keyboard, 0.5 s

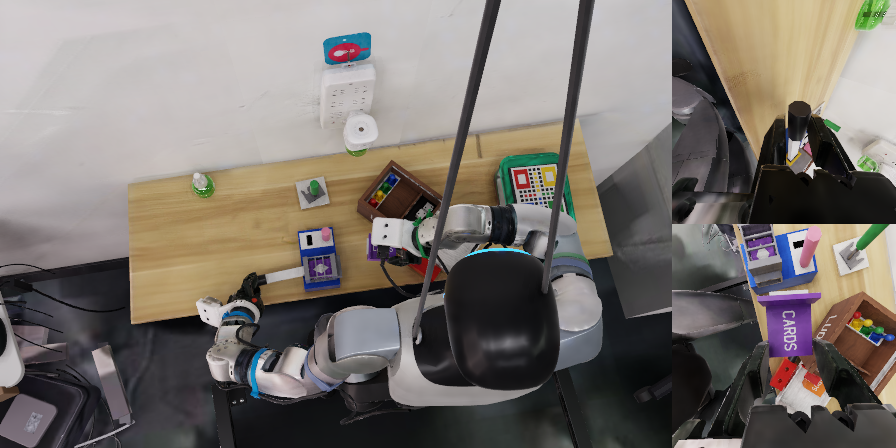R 106 1102 260, -44 90 4, 9 0 100, 43. L -161 1169 208, 9 67 73, -15 -72 68, 20. Camera 1220, 0 96 27, 100 0 0

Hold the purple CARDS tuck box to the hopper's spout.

R> a29 f48 s8 q8 x43 L> x20
